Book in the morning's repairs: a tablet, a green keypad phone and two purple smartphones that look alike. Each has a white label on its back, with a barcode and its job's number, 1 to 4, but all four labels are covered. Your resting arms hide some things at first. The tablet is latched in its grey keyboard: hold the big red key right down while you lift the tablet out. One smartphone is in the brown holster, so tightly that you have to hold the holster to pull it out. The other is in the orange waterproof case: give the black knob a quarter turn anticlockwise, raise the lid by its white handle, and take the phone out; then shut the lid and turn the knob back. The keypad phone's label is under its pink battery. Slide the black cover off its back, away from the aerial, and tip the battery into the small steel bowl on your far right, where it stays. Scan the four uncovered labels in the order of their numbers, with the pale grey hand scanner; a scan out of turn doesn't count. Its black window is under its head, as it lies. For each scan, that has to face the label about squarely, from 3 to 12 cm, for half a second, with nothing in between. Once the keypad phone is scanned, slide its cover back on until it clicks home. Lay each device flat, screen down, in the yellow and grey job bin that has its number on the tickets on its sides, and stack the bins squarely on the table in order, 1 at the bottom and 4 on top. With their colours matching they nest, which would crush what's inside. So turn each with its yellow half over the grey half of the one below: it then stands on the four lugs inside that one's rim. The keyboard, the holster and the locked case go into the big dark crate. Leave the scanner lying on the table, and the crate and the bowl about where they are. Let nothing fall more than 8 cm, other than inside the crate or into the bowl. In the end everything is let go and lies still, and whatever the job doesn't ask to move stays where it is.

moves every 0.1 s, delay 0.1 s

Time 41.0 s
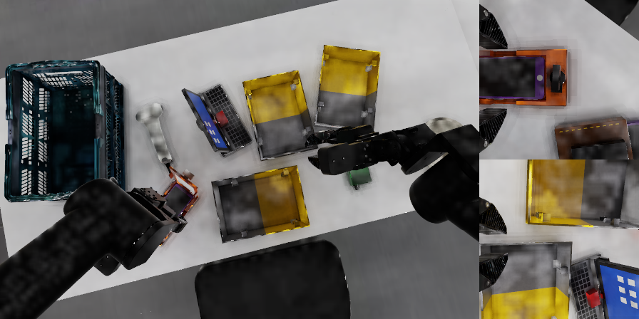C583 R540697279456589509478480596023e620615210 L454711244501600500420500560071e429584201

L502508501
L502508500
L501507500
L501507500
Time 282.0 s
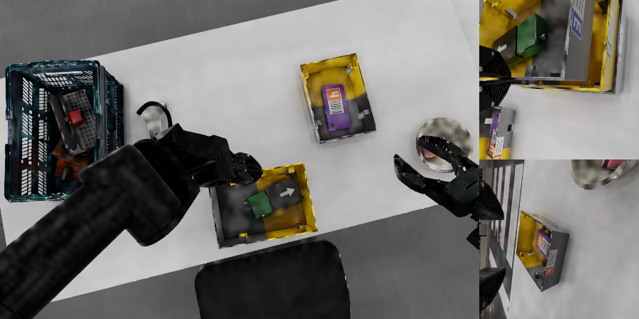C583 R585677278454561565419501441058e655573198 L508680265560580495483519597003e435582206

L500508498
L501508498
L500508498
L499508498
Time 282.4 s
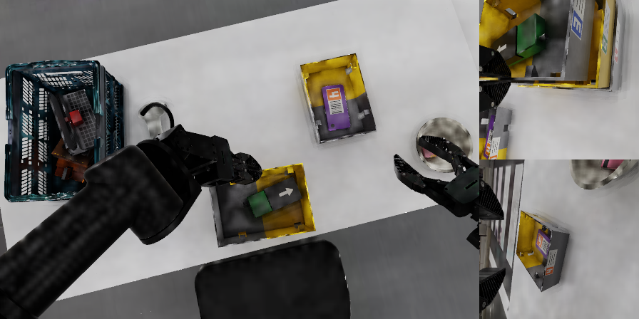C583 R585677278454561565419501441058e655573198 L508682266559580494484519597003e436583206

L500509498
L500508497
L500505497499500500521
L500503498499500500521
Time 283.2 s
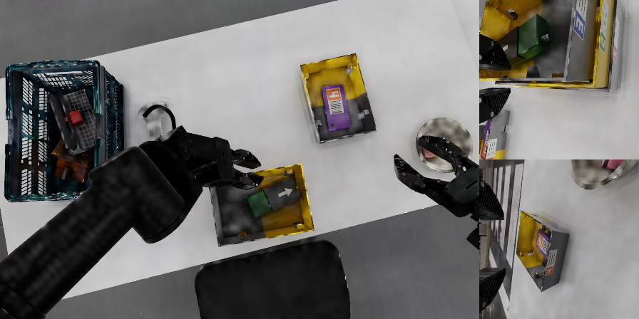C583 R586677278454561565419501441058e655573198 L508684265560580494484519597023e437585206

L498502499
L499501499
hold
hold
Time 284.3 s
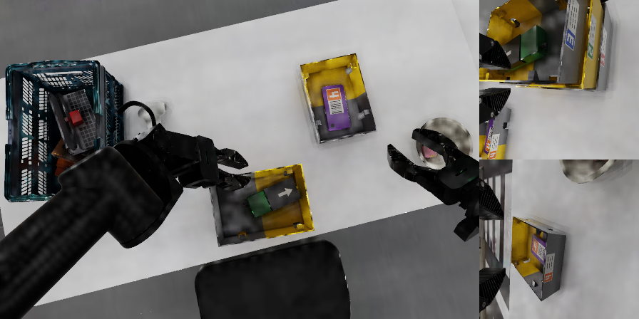C583 R584682284458563565414494449058e653580199 L500677265560580494483519597023e430580203

R497511529497509503500 L470486489
R498512528497509503466 L471489489
R499513528496509503466 L469491487
R498513528496509503473 L467493486
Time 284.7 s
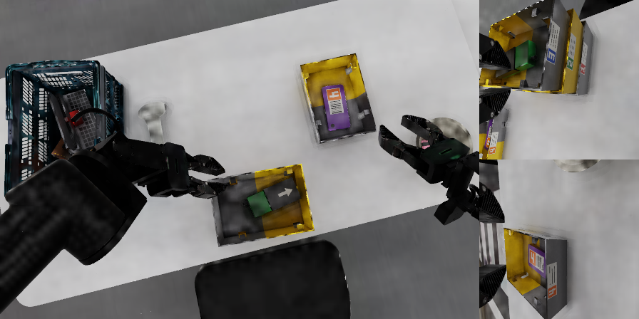C583 R583688294463566566409488461042e648590202 L488672260560580494483519597023e422575197

R499512529496509502490 L467495487
R498513527495509502500 L468497487
R499512528496509503500 L467499486
R500506518498506502500 L467502486
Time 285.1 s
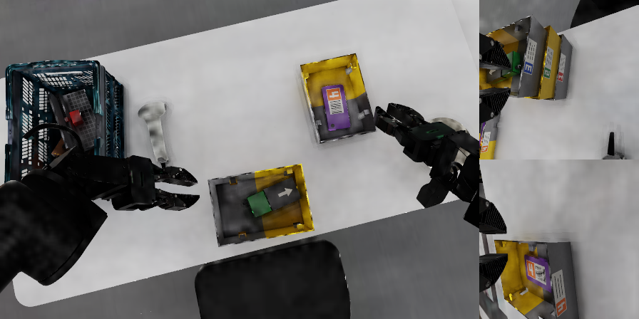C583 R582694304469569565405482474024e641598205 L474671254560580494484519597023e414573189

R501501507 L467505487
R502499502 L470507488
L481506492
L485505493
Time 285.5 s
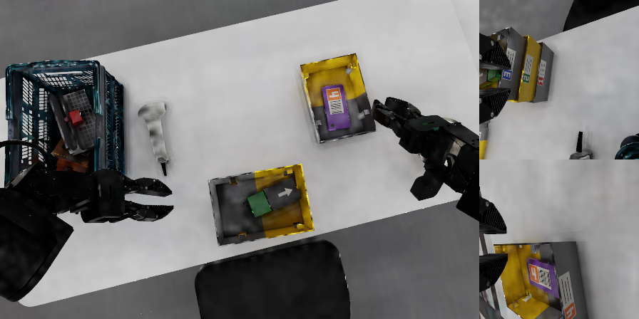C583 R581695307470570565405480477024e639600207 L462673249560580494484519597023e410573183

L486505494
L484507493
L488506494
L490504496
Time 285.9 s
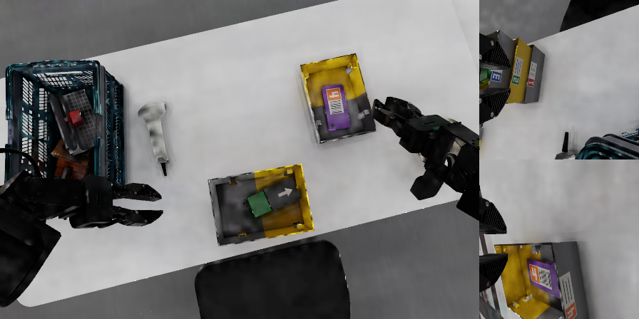C583 R581695307470570565405480477024e639600207 L457675247560580494484519597023e409574181

L492503497
L493503497
L493503496
L493503496
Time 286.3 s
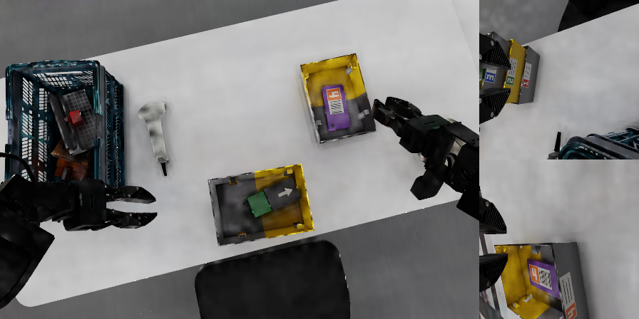C583 R582695307470570565405480477024e639600207 L453676246560580494484519597023e409575180

L493503497
L496502498
L498501499
hold
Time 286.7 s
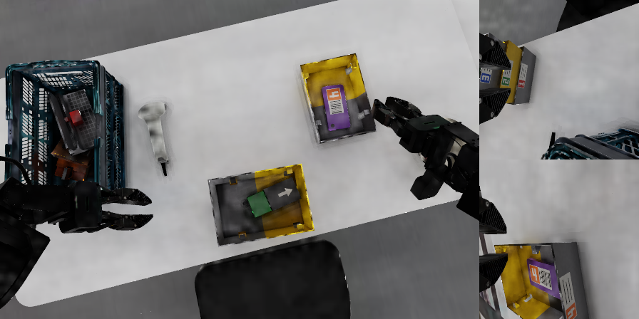C583 R582695307470570565405480477024e638600207 L451677245560580494483519597023e409575179

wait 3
R495510509
R492518517
R489518515
R493514513
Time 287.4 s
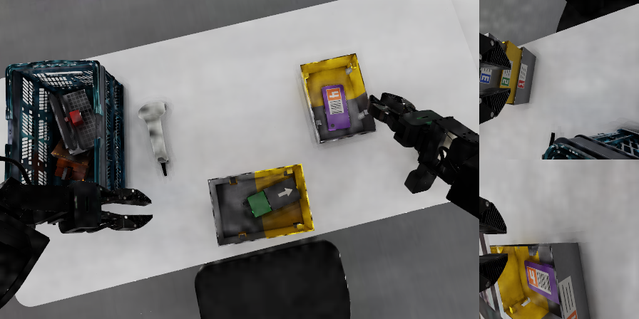C583 R580699312471570565404481478024e634604210 L451677245560580494484519597023e409575179

R493512511
R494511509
R494509506
R496507505
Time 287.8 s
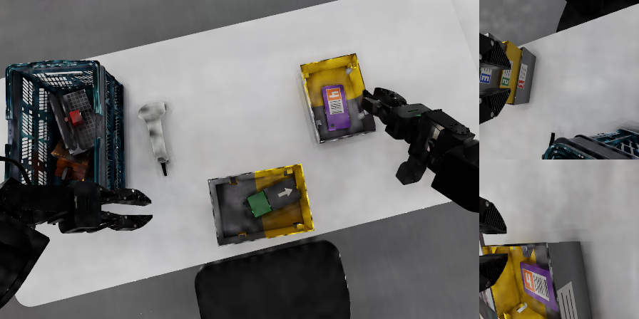C583 R578703316471570565404481478024e628607213 L451677245560580494484519597023e409575179

R496504502
R497504502
R496506503
R495507504
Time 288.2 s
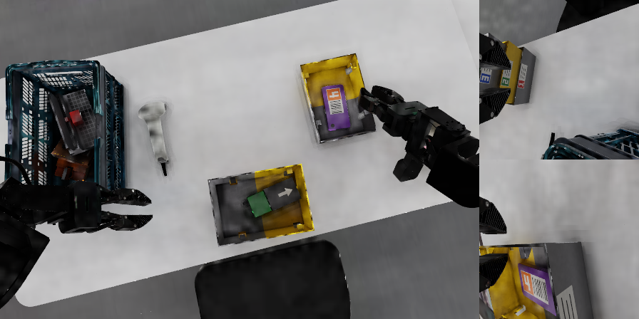C583 R577705318471570565404481478024e625609214 L451677245560580494484519597023e409575179

R495506504
R497504502500499500476
R498502500500499500476
R498501499500499500484
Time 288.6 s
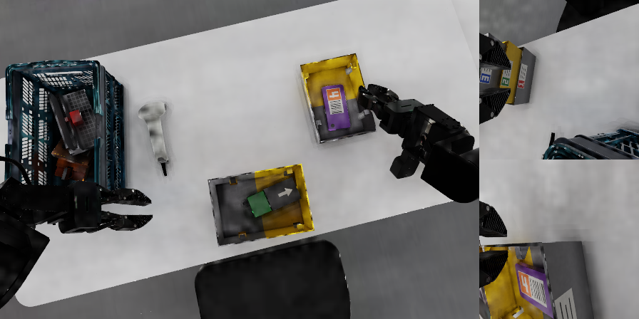C583 R577707319471570565404481478010e623610215 L451677245560580494484519597023e409575179

R498501498
R498501498
R498501499
R498501499
R498501499
R499501499
R499501499
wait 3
R496484496500497500498
R492467494500494500498
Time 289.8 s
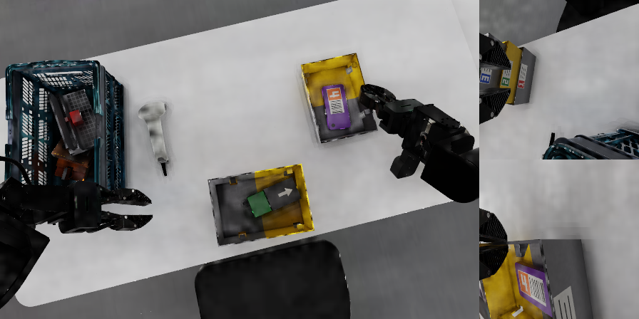C583 R576706318470570565405481476003e624609215 L451677245560580494484519597023e409575179

R486454493501488500498
R480451491502483500498
R476451489502481501498
R477452488502480500498
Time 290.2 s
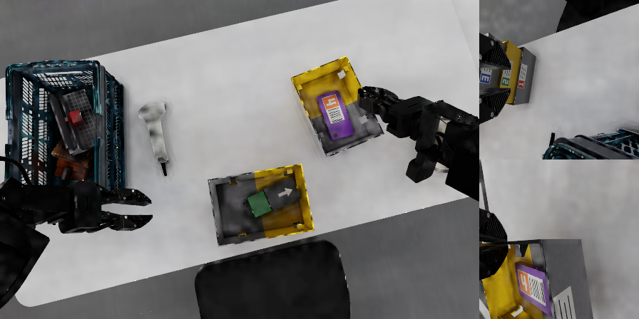C583 R569692312458571556411480458003e632600215 L451677245560580494484519597023e409575179

R478453489502480500498
R477453489502481501498
R477458489502481501498
R478464489502480500498
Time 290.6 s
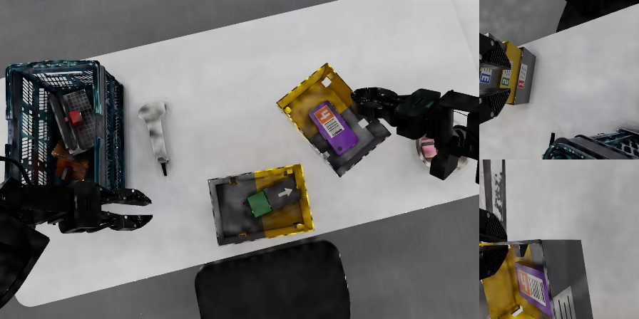C583 R559677305443571542427479435003e637592217 L451677245560580494484519597023e409575179

R477472488502483500498
R474478487502487500498
R472482483501487501498
R470487482501486501498
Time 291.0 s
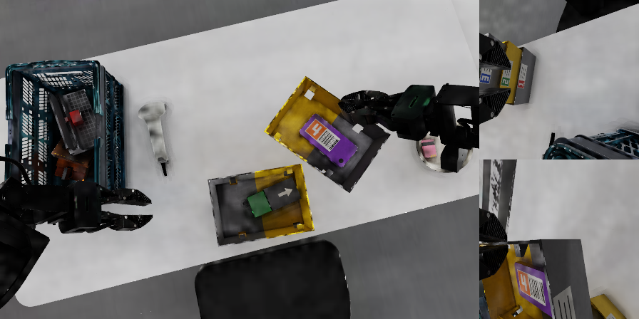C583 R550668297435571527444480419003e637588220 L451677245560580494484519597023e409575179

R469491482502486501498
R471494483501487501498
R472494483501487501498
R471494483501487501498
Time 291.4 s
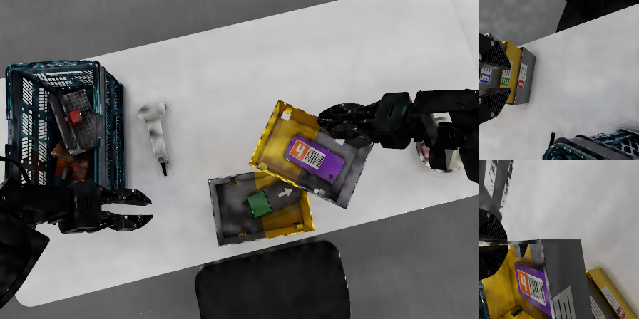C583 R538667289430570514462480410003e634589223 L451677245560580494484519597023e409575179

R471495483501488501498
R471495483501487501498
R470495482501486501498
R472495484501487501498
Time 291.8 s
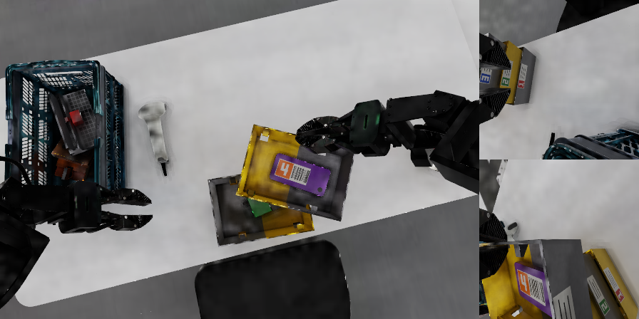C583 R527667280429570500480480404003e629591226 L451677245560580494484519597023e409575179

R473495484501487500498
R473495484501487500498
R474495486501488501498
R486496494501494501498
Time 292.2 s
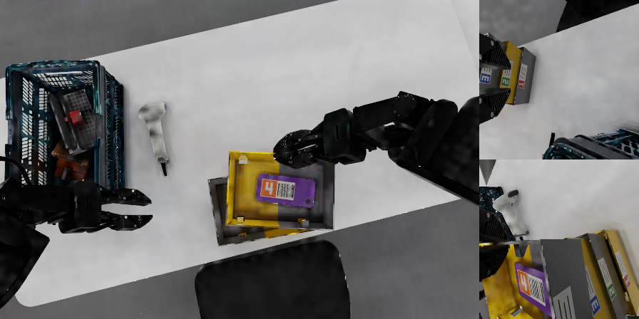C583 R516667272430570486499479402003e622593231 L451677245560580494484519597023e409575179

R489497496501495501498
R488497495501494501498
R486496494501494501498
R489495497501496501498
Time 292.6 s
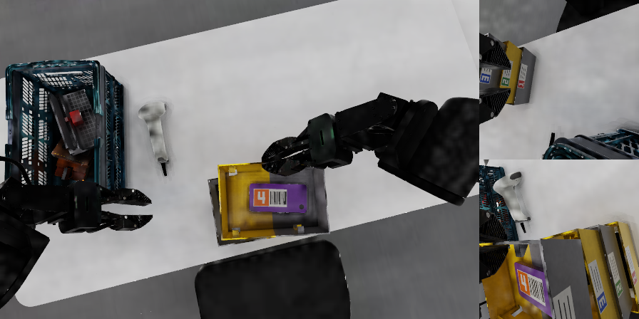C583 R511667268432570480508480402003e618593233 L451677245560580494484519597023e409575179

R491496498501497501498
R492496499501497501498
R493496499501497500498
R493496500501497500498
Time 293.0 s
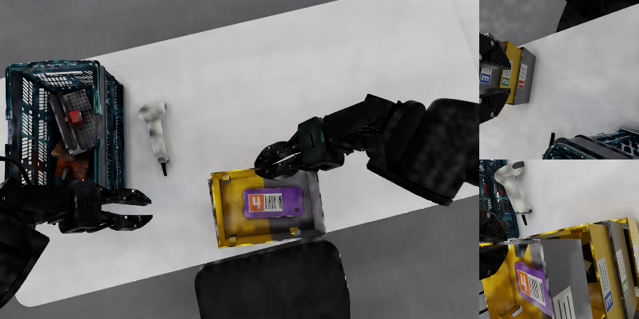C583 R508667265433570476513480403003e615594234 L451677245560580494484519597023e409575179

R493496499
R495496500501498501498
R497496502
R498496503
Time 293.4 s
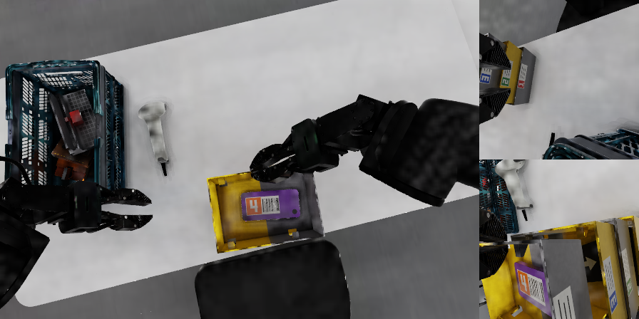C583 R506667264434570474517480404003e613594235 L451677245560580494484519597023e409575179

R499496504
R499496504
R499496504
R499497503
R500498502
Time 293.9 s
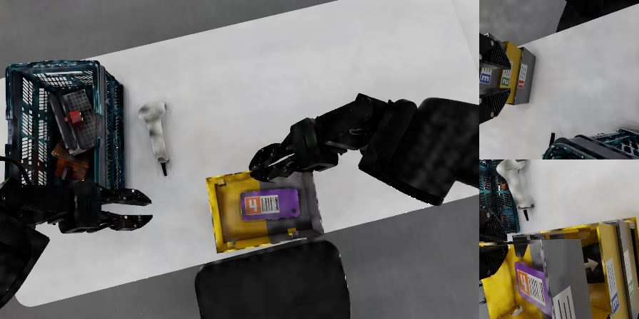C583 R506666264434570474517480403003e613594235 L451677245560580494484519597023e409575179

R500499502
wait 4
R499507499
R498512498
R497515495499499500498
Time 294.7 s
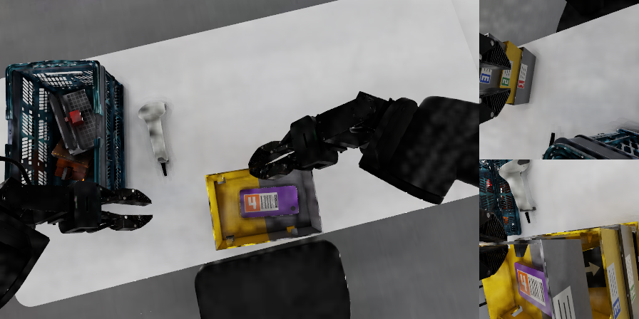C583 R505667265433570475517481403003e613594235 L451677245560580494484519597023e409575179

R497514494
R498510496
R499509496
R499509496
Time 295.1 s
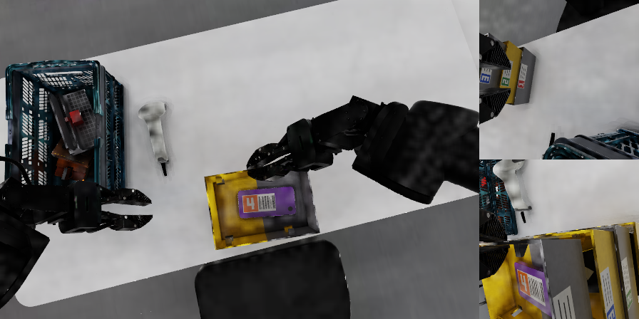C583 R505670265433570474517481403003e611596235 L451677245560580494484519597023e409575179

R500508496
R500508496
R500508496
R500508495
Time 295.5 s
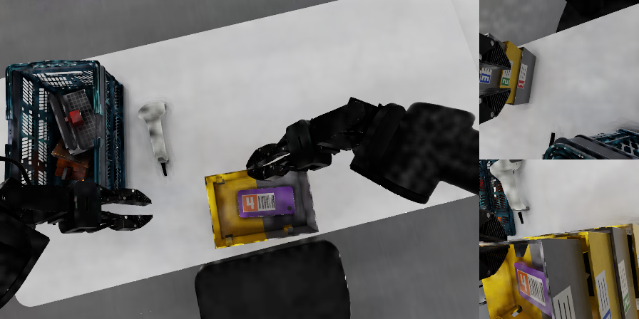C583 R505673265433570475517481403003e611596234 L451677245560580494484519597023e409575179

R500505496499499499521
R500504496499499499521
R500503497500499499517
R501503498500499500507
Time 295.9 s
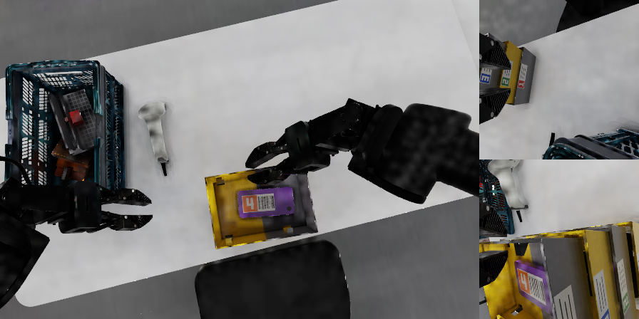C583 R504674265433570474518481404019e610597234 L451677245560580494484519597023e409575179

R501503498
R501504498
R500503497
R500502498
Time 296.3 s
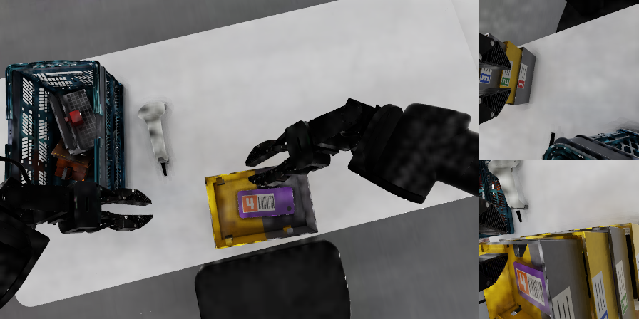C583 R504674265433570473519481404023e610597234 L451677245560580494484519597023e409575179

R500501499
R500501499
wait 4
R513485503
R526471507
R525463498501501500535
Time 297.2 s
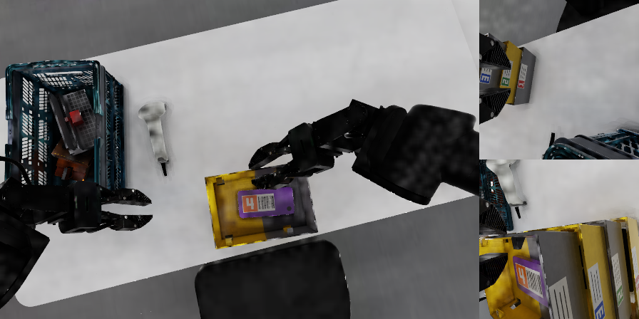C583 R508672264434570472519480404023e613596234 L451677245560580494484519597023e409575179

R515463483501501500535
R509464468501499500540
R508464466501499501540
R504477478501499501538
